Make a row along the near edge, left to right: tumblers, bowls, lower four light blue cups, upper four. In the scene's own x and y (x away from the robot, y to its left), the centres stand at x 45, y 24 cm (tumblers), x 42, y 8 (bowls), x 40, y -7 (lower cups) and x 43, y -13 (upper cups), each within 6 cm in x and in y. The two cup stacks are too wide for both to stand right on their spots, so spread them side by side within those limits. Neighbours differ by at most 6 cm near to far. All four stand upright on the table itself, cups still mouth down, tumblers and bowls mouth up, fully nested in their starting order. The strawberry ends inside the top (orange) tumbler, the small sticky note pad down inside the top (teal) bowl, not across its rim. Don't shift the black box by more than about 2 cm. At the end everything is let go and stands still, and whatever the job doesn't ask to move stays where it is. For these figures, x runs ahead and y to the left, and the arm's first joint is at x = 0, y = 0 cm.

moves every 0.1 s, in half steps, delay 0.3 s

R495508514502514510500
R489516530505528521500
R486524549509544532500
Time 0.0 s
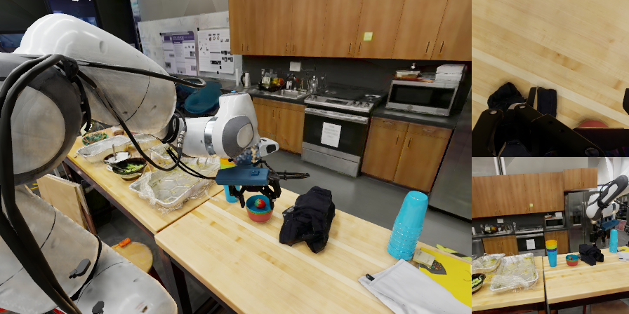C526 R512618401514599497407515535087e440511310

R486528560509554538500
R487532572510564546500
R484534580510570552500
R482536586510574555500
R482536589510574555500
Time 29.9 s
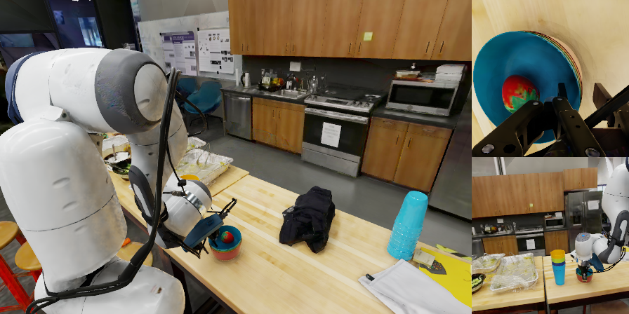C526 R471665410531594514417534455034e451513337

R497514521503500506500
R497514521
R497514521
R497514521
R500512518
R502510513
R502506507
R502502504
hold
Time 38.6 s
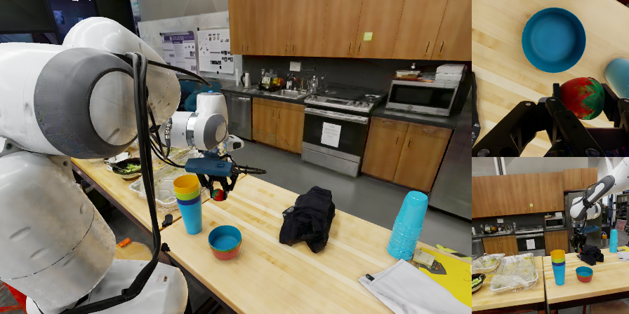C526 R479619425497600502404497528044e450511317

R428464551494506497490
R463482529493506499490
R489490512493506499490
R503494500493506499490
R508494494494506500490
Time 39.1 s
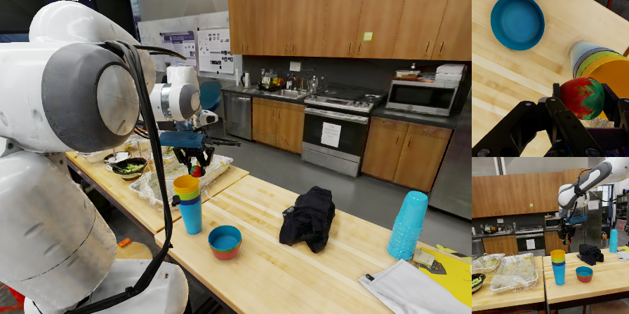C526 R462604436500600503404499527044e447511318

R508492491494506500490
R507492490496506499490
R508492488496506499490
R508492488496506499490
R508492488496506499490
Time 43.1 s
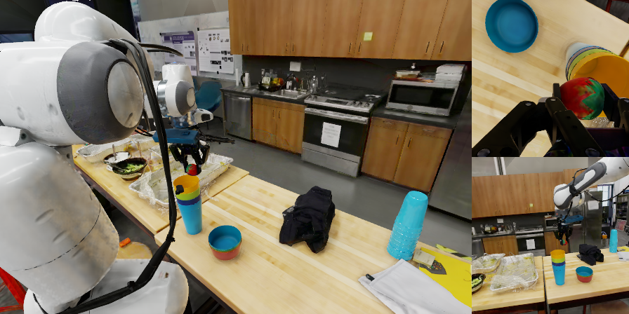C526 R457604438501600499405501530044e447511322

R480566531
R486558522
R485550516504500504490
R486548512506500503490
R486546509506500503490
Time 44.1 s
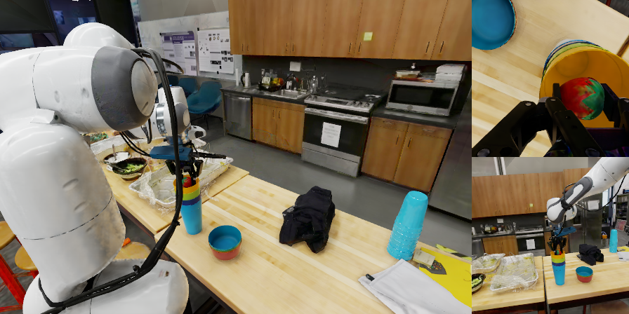C526 R451621445501600498405502530044e446512334

R489510506506500503509
R490510508506500503509
R490510508506500503500
R489510506
R489510506
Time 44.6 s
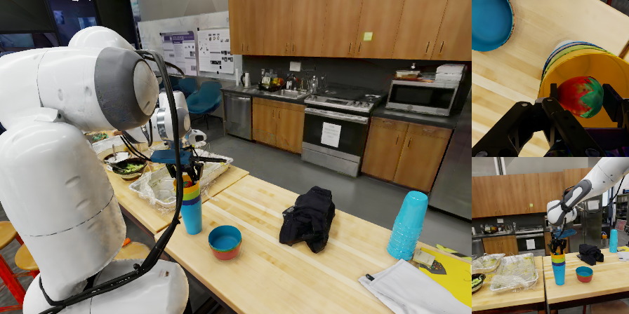C526 R451624445501600498404502529049e446512336

R489510506
R489510506
R489510506
R489510503
R490508502
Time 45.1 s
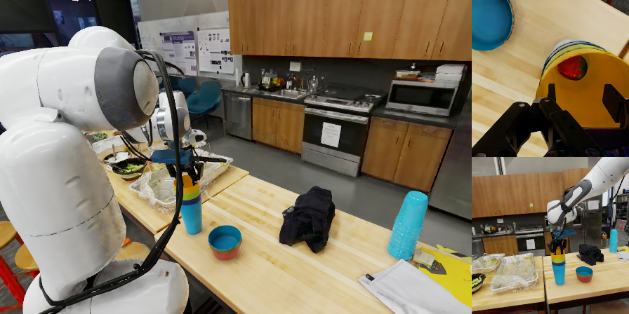C526 R451624445501600498404502529053e446512336

R492504500
R493500502
R493500502
R493500502
R493500502
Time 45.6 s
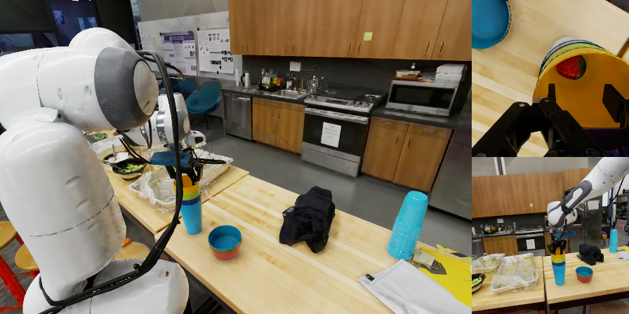C526 R450626446501600500404501529053e446512336

R494500500
R494500500
R494500500
R496500502
R496500502
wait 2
R497472500
R497446500
R507398498500502500500
R515358492
R567370477500512497534
R616398464503522494534
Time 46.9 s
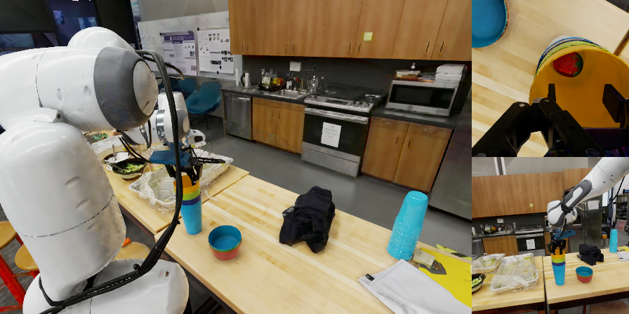C526 R449623447501600501404500530053e446512335

R660442450504530493532
R685474443502532489522
R692494439501532487512
R687500439504532487500
R683500444505530486500
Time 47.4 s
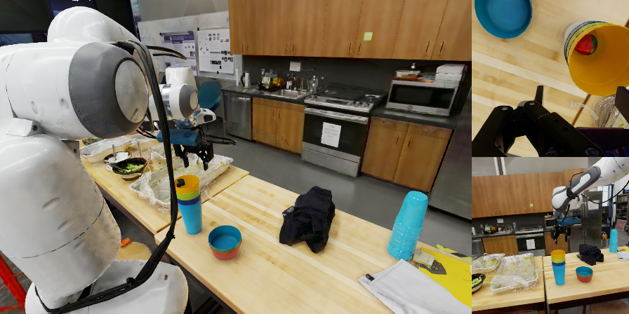C526 R464605445502600505408500540080e447511326

R681498445508530485500
R681496445508530485500
R683496446508532485500
R684498448506532484500
R686502452505532486500
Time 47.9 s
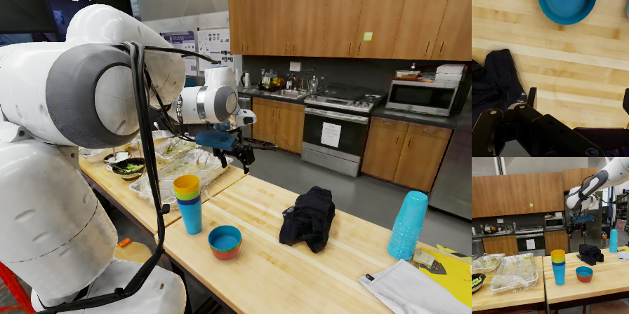C526 R499606436509599507419503559088e450511323

R687504456505532486500
R691502462502532486500
R696500464502532486500
R699500467501532484500
R701500468502532486500
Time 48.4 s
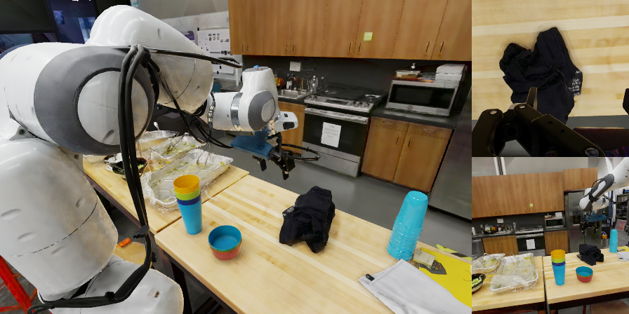C526 R528606427516598511432503574088e453511324

R701502468502532486500
R699502470504534487500
R699502470504534490500
R699502470504534490500
R701502471504532490500
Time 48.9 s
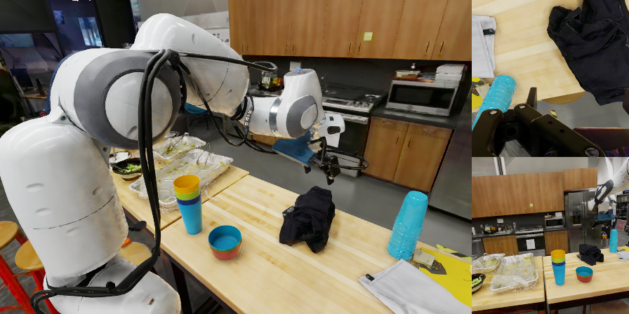C526 R565606417527596511452503587088e461514334

R698502474502530489500
R691502476502528489500
R666502483501522490500
R640502488500518492500
R618500491500514492500
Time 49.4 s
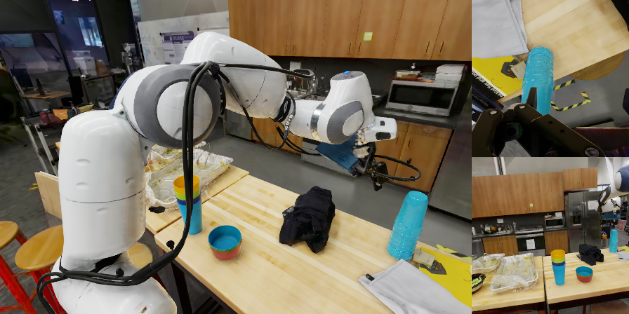C526 R598606409534594509473500596088e474521345

R606498493500514494500
R576496496498510496500
R548494500496506499500
R526496504
R512494505
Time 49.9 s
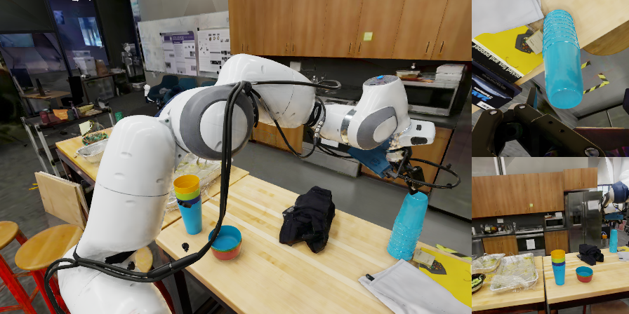C526 R620607405540591508485498599088e486531352

R506492503
R506494500
R504494498
R504496498
R503496497
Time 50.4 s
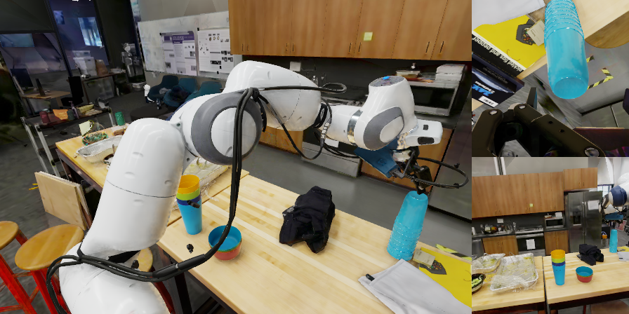C526 R624607406542591507487499599088e489534354

R503496497
R503496497
R503496497
R503496497
R504496498
R504498501
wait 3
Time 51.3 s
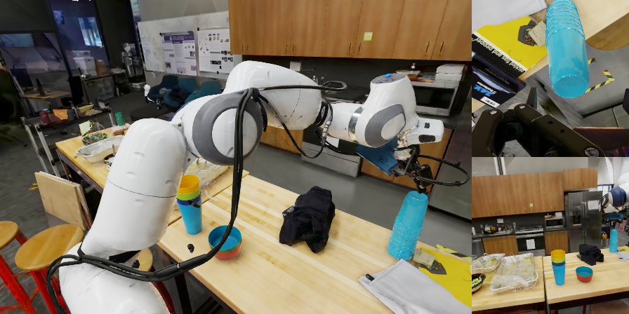C526 R624607405540591506487500599087e489535354

hold
hold
hold
hold
hold
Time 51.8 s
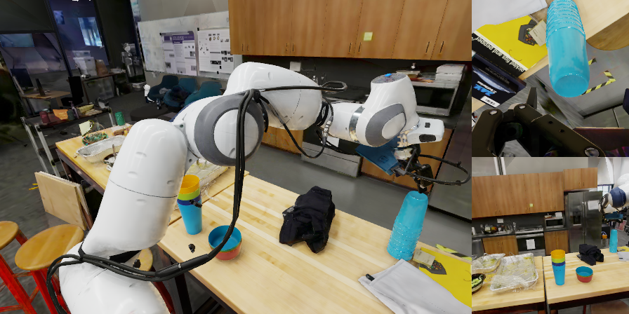C526 R625607405540591505487500599087e490536355

R510518501
R523536502
R531550501
R541556502
R543554503
R543550503
R540546506504496496500
R539544508504496496500
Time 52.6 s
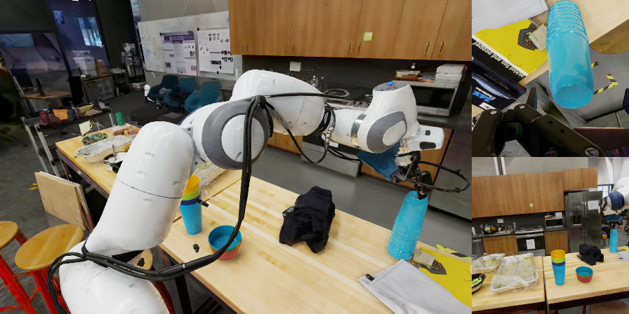C526 R627614406539592503488501599087e492539357

R536542508504496496500
R536540508504496496500
R530528508507496495460
R523514507507496495460
R519504506507496495460
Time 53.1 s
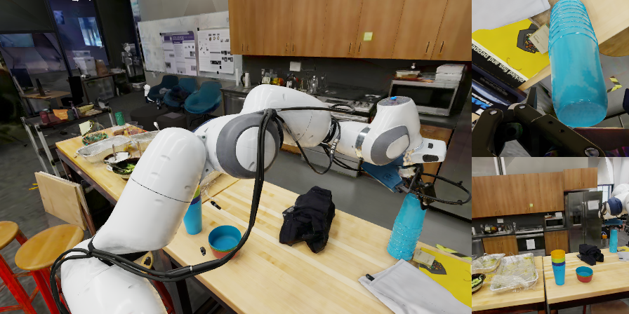C526 R631623405538592502488502599087e497545359

R513498506506496497460
R512496505506496497460
R512498505506496497460
R510498504506496497460
R510496504506496497460
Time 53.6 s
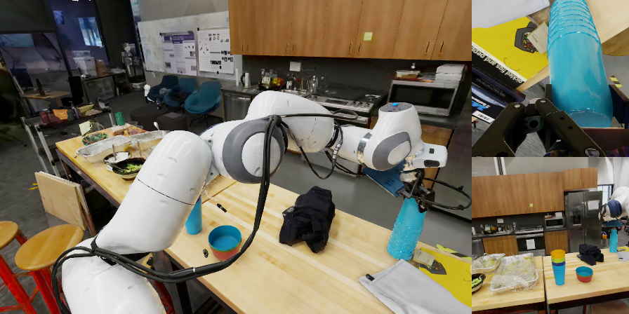C526 R633626406539592503488502599059e499548360

R510496504506496497490
R510496504506496497490
R510496504506496497490
R510496504506496497490
R509476502506498497490
R504454501
R499432501
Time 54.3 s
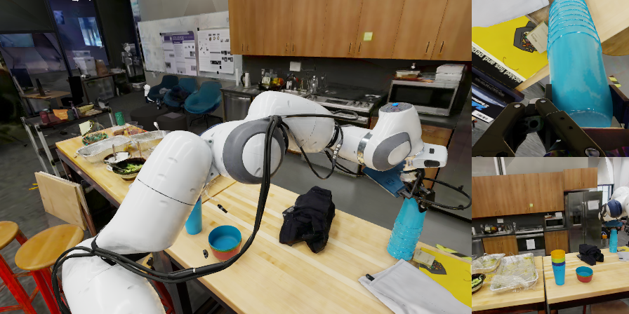C526 R633626406539592503487502599059e499548359

R492418500
R486398498
R483384492
R482374490
R484372488496500504490
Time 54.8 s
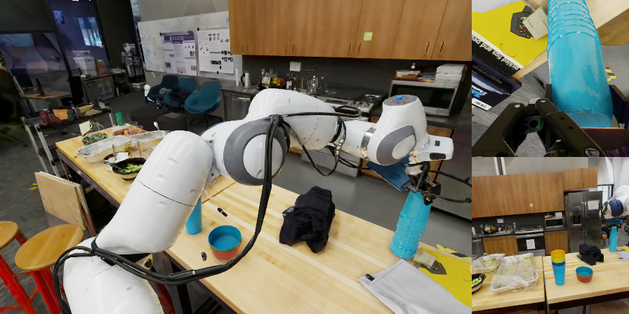C526 R636620407542591506487499599059e499547358

R485392487494500503490
R487414488493502505490
R488450486492502503490
R491478486492502503490
R492494488493502502490
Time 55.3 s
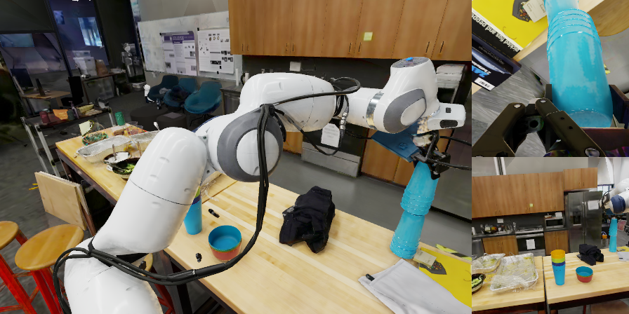C526 R635596408541591509486497599059e498543355

R494502486493502502490
R494502486493502502490
R494502486493502502490
R494502486493502502490
R492502488493502502490
R494502489493502502490
R494500492
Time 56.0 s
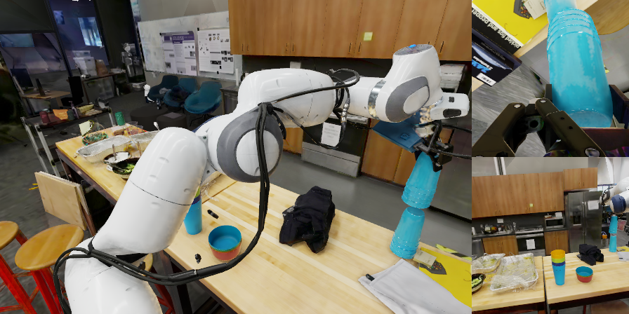C526 R635591408541591509486497599059e498543355

R494498495
R496498496
R496498496
R496498496
R496498496
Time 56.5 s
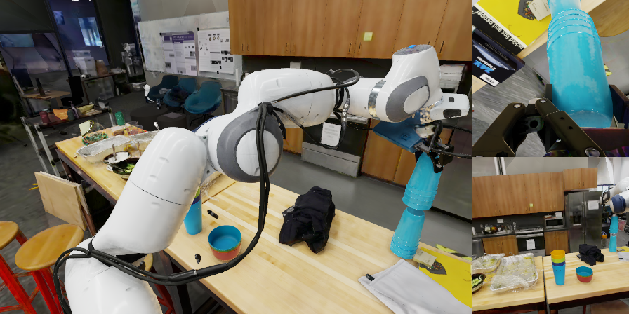C526 R635592407541591507486499599059e498543355

R496498496
R496498496
R494498497
R496496499
R496496502
R496496502
R496496502
R496498502
R496498502
R474498493
R452498484500506500490
R409498469501508501490
R372496457503510500490
R333498441504512501490
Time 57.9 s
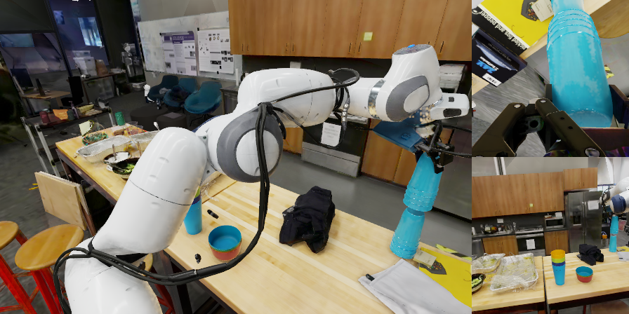C526 R634592406540591505486501599059e497542354

R302502430506512503490
R281520424507512504490
R266546419507512507490
R260584426508512510490
R262608436509510508490
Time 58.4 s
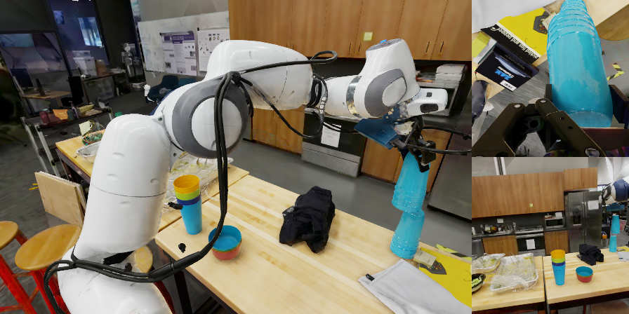C526 R618586400544590500492504600059e482527348

R274618458512510505490
R289616477513508504490
R300616492513508501490
R313618499513508501490
R322620501511510499490
